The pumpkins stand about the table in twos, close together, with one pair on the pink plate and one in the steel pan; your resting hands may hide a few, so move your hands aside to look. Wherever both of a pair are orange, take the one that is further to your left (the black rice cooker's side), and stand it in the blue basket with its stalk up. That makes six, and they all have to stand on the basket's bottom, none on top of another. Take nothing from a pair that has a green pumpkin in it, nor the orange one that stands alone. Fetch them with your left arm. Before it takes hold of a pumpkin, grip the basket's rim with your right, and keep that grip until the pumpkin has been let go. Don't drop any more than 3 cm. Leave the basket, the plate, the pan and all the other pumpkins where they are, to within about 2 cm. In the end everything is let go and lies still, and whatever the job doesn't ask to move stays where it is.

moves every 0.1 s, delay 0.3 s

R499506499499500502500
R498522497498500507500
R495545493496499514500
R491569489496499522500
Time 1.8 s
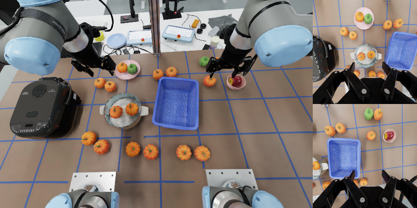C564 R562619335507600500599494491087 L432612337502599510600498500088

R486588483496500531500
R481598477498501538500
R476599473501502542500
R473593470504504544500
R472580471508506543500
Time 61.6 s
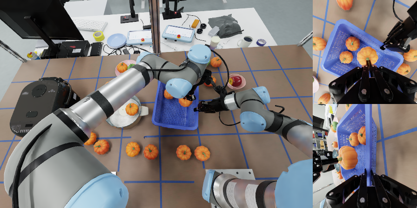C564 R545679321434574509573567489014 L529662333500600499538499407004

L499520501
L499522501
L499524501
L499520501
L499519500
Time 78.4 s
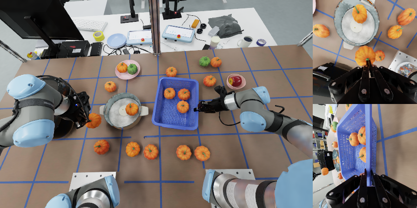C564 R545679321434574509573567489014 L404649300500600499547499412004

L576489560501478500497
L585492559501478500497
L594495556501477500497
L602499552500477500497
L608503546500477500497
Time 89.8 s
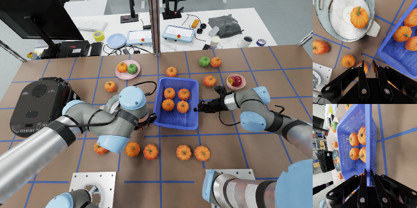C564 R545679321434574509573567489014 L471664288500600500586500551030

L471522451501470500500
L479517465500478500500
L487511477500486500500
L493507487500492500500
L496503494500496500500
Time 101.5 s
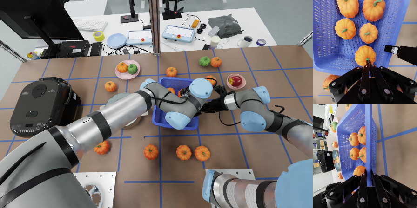C564 R545679321434574509573567489014 L531676308500600500600500503004

L499511501
L499510500
L499509500
L499508500
L499508500
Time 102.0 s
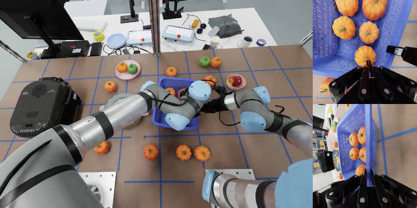C564 R545679321434574509573567489014 L531680308500600500600500503004

L499507500
L499507501
L499506501
L499506501
L499505500
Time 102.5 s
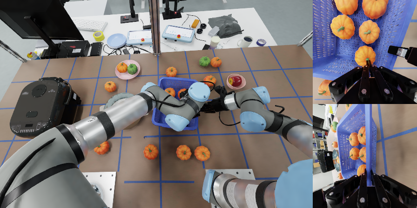C564 R545679321434574509573567489014 L531682308500600500600500503004

L499505500
L499505500
L499505500
L499505500
L499505501
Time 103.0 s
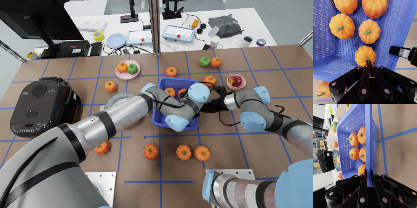C564 R545679321434574509573567489014 L531683308500600500600500503004

L499505501
L499505501
L499504500
L499503500
L499502500
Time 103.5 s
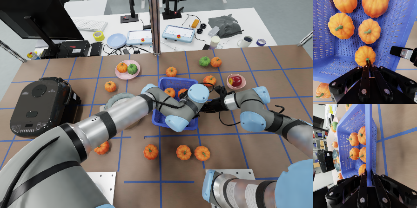C564 R545679321434574509573567489014 L531684308500600500600500503004

hold
hold
L499501501500500500526
L499501501500500500526
L500500501500500500526
L500500500500500500526
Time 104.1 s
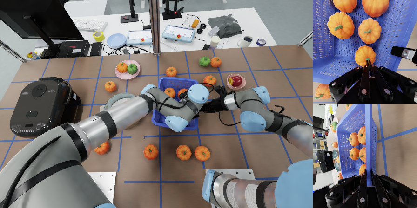C564 R545679321434574509573567489014 L531685308500600500600500503004

L500483500500500500513
L500467500
L500451498
L501439496
L500439485
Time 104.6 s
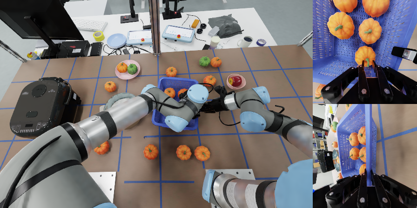C564 R545679321434574509573567489014 L530684308500600499600500503030

L499441473
L499455475
L499469481
L500482488
L500490493
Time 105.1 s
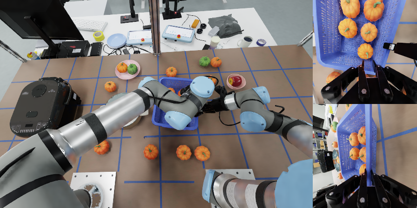C564 R545679321434574509573567489014 L530668304500600500600500503030

L500495496
L500497498
hold
hold
hold
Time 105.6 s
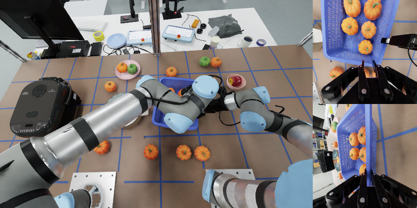C564 R545679321434574509573567489014 L530663301500600500600500503030

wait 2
L501504489500501500500
L502510459500504500500
L500519420500508500500
L495525387500511500500
L494521402500509500500
L488523399500509500500
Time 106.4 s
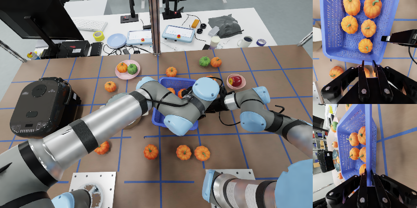C564 R545679321434574509573567489014 L530665296500600500600500501030

L487519417500508500500
L489514440500506500500
L492509461500504500500
L495504479
L498502490
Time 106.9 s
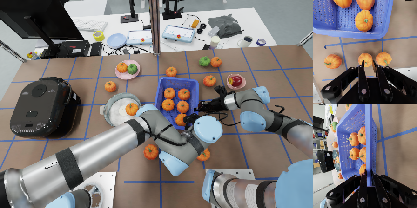C564 R545679321434574509573567489014 L528671266500600500600500492030

L499500495
L500500498
hold
hold
hold
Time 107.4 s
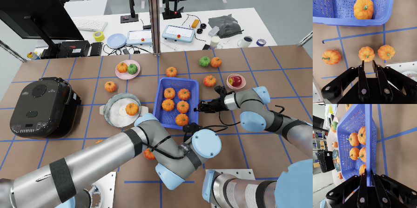C564 R545679321434574509573567489014 L527672261500600500599500490030

hold
L500505502500502500500
L500510503500504500500
L501513503500506500500
L500517503500506500500
L500518503500507500500
L500517503500507501500
L500516502500506501500
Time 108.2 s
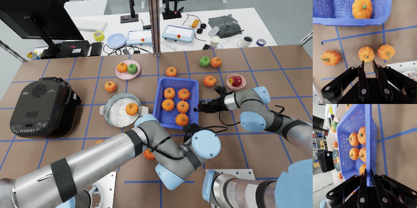C564 R545679321434574509573567489014 L527674262500600500599500486030

L499515502500505501500
L499514501500504500500
L499513501500504500500
L499512501500503500500
L500511501500503500500
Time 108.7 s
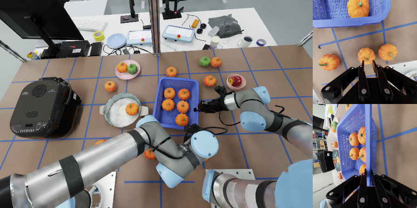C564 R545679321434574509573567489014 L527679262500600500598500480030

L500510501
L500509500
L499508500
L499508500
L499508500
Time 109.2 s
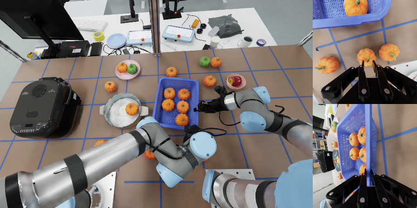C564 R545679321434574509573567489014 L527681262500600500597500477030

L499507500
L499507500
L499506500
L499506501
L499506501
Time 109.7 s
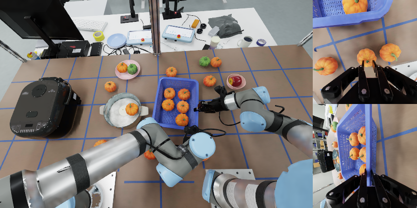C564 R545679321434574509573567489014 L527683262501600501597500477030

L500506501
L500506501
L500506500
L499506500
L499506500
